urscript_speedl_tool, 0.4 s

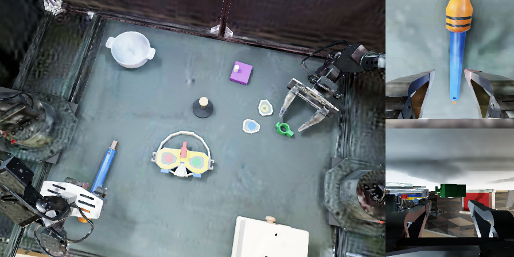R 295 691 215, -60 37 -71, 76 0 -65, 59. L -256 679 20, 11 98 19, -95 5 29, 44. Camera 727, 1 96 27, 100 -1 0

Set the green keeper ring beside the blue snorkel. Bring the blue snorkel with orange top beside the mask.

speedl(in_tool([0.001, 0.001, 0.000, 0.01, 0.01, -0.01]), a=5) # right
rq_move(0) # right
speedl(in_tool([-0.001, 0.001, 0.001, 0.00, 0.00, 0.00]), a=5) # left
rq_move(68) # left
